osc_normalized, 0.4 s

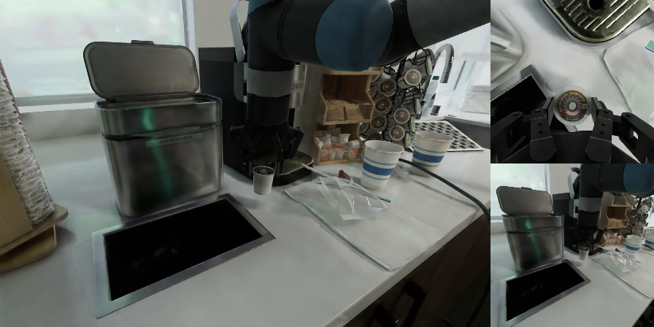R 609 179 100, 11 -8 -99, -56 -83 1, 45. Camera 261 453 307, 76 -50 -41, -54 -84 2

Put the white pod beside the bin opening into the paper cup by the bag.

[-0.191, -0.586, 0.281, 0.009, 0.002, 0.157, 0.88]
